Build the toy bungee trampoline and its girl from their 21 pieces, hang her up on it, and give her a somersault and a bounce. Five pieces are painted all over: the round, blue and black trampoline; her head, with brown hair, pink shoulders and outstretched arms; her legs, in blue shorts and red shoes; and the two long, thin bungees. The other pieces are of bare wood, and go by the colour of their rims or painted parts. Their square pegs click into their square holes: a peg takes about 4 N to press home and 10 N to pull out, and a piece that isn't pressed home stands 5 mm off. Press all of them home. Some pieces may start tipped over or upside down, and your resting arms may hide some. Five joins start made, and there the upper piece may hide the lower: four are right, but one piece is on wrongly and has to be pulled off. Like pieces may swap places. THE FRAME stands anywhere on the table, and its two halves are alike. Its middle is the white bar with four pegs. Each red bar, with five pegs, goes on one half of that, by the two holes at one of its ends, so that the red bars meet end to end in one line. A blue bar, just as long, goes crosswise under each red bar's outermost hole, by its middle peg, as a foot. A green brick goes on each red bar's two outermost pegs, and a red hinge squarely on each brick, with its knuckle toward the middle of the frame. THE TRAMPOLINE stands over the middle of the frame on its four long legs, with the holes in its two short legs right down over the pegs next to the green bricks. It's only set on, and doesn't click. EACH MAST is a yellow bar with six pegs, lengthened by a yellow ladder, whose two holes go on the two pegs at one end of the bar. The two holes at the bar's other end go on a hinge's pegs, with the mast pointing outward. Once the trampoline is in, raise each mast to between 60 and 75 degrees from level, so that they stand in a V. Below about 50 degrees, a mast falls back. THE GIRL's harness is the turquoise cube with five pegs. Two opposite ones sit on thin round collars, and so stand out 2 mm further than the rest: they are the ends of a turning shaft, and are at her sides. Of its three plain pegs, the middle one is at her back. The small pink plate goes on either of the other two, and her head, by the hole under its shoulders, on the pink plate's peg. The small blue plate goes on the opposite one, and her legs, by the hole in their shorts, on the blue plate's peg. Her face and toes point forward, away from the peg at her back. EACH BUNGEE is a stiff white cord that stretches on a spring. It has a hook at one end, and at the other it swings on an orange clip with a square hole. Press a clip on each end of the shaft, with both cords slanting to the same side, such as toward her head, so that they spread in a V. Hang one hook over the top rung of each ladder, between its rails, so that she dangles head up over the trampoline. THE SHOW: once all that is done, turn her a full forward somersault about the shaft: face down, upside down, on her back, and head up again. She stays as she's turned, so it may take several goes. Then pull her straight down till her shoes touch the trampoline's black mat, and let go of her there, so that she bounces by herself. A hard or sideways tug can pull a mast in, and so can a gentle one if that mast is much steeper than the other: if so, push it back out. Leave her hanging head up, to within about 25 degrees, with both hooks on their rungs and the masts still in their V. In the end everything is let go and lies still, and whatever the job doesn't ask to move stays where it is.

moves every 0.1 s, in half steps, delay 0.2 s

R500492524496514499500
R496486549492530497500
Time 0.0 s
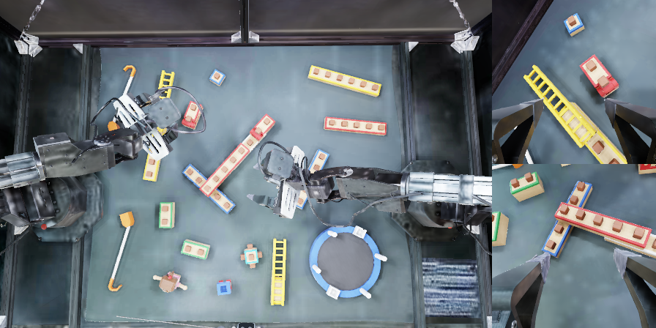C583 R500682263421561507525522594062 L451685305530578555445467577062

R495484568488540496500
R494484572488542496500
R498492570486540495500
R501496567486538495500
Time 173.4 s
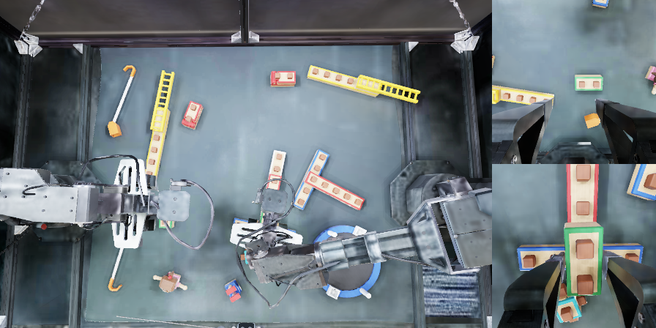C583 R509698239506596526598500480030 L452662252517599500502500600043

R513538492496502492490
R500500500500500500490
hold
R501504498
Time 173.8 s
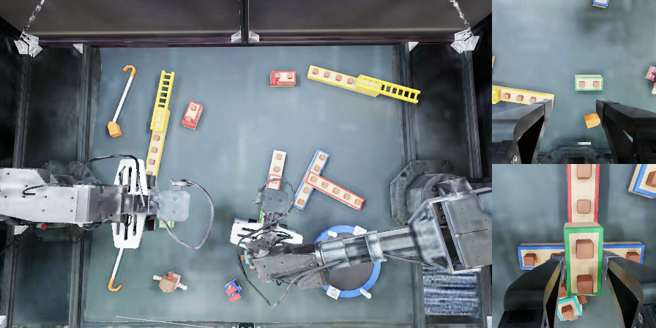C583 R509698239505597525598500480030 L452662252517599500502500600043

R501506498
R503508492500502497490
R504510488498504496490
R505512484498504496490
R502514484
R507514487499502494490
R509510487
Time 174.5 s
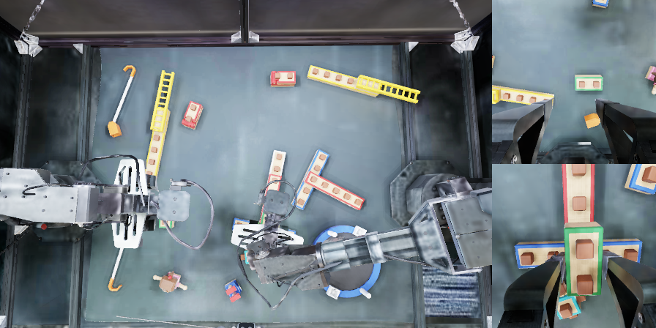C583 R510698238506597524598500478030 L452662252517599500502500600043

R508510496
R506510505502500497490
R505510511
R506510509
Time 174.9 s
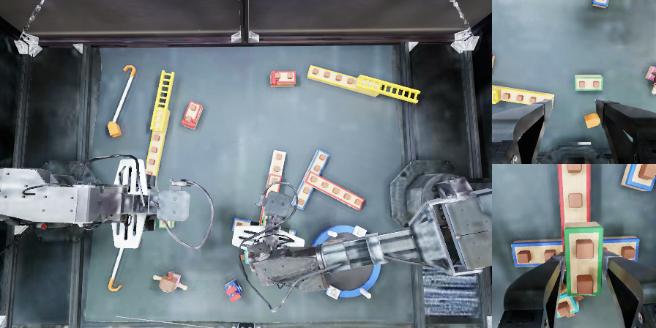C583 R510698237506597524597499478030 L452662252517599500502500600043

R502508514504502498490
R500508520
R501508518
R495510514
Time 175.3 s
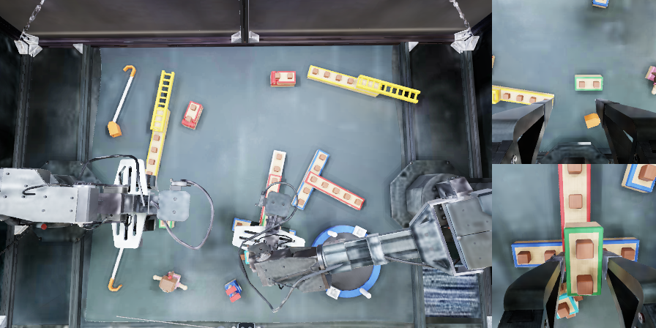C583 R510698237506597525598500478030 L452662252517599500502500600043

R490512510503500500490
R490512507
R491512499498500499490
R491514491
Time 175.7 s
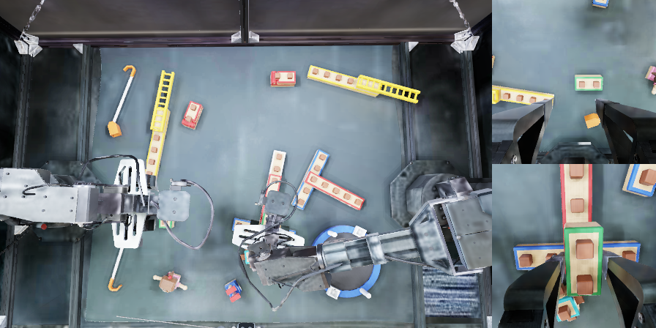C583 R510698238506596526598500478030 L452662252517599500502500600043

R493514490497500498490
R497516488495500496490
R497514483495500496490
R500516483496500495490
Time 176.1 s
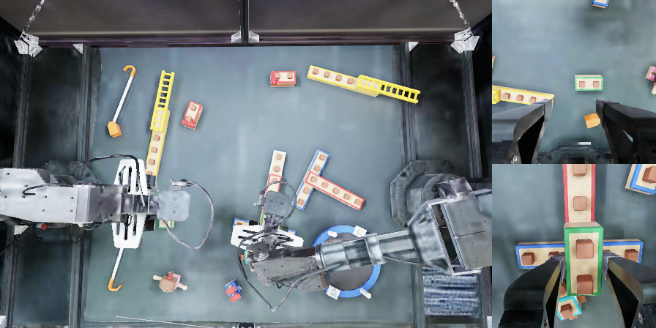C583 R509698238505597525598500478030 L452662252517599500502500600043

R505514489
R510510493
R512512494499500494490
R512510501501500496490
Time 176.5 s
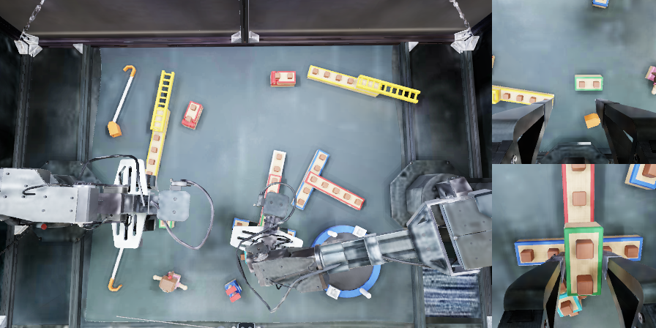C583 R509698237506597524597500477030 L452662252517599500502500600043

R513510507504500495490
R510510510
R507510515
R503508520504502498490
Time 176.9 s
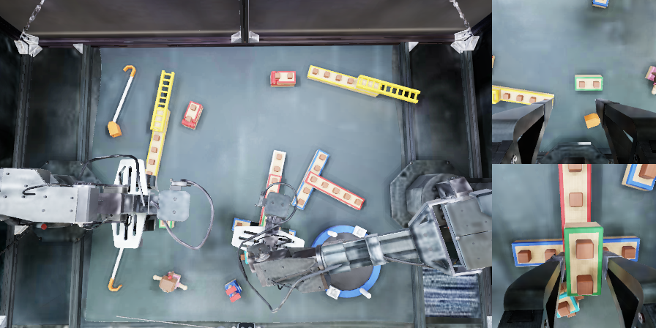C583 R510698237506597525597499478030 L452662252517599500502500600043

R503508520
R497510515
R491512513501500498490
R489512512
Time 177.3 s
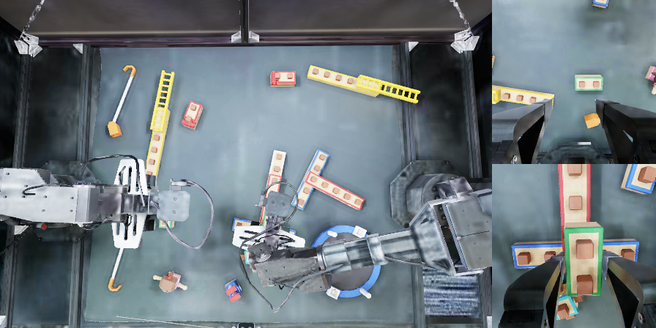C583 R510698237506596526598500478030 L452662252517599500502500600043

R490514503500500500490
R490514497497500500490
R490514493
R491516489495500496490
R493514485495500496490
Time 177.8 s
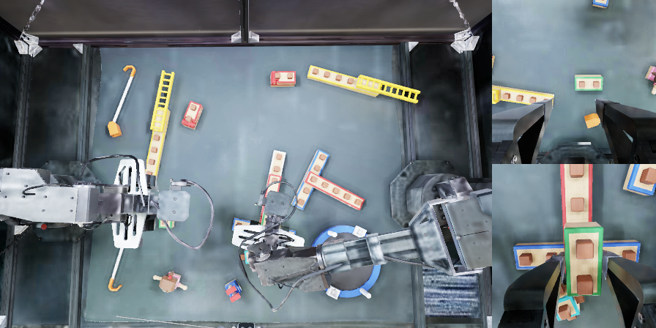C583 R510698238506596526598500478030 L452662252517599500502500600043

R496516485495502496490
R503512490
R509512491499500494490
R513510492499500494490
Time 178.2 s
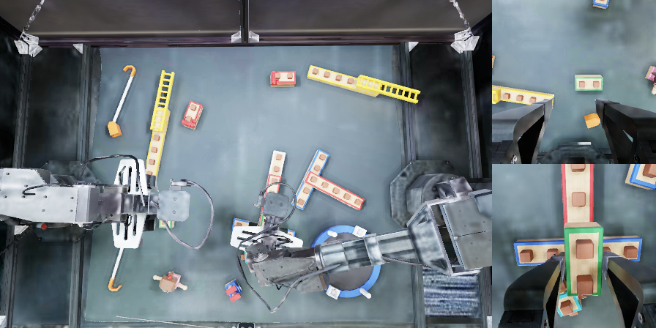C583 R509698237506597524597500478030 L452662252517599500502500600043

R513510499
R512510504504500495490
R511510508
R508510513
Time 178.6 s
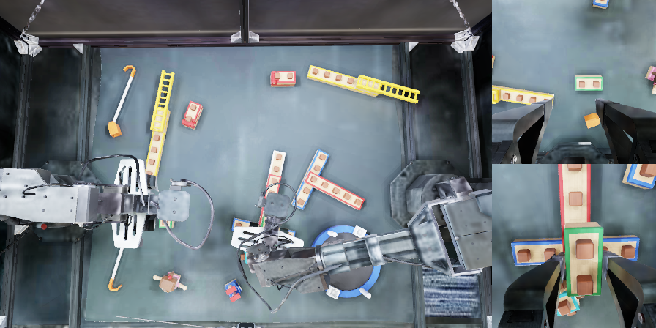C583 R510698236506597524597499478030 L452662252517599500502500600043

R505508516504500498490
R505508521
R501512513
R498516506500502497490
